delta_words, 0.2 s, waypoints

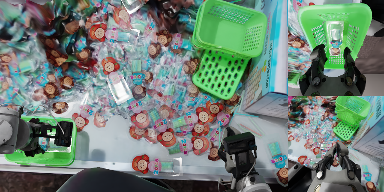R 226 936 107, -21 41 89, 97 0 23, 0. L -305 1035 92, 11 99 1, -6 1 -100, 54. Camera 1129, 0 98 21, 100 0 0

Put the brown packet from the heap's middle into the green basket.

R right 0 L right 11 up 41 away 9 tipaway 1 ccw 5 open 1
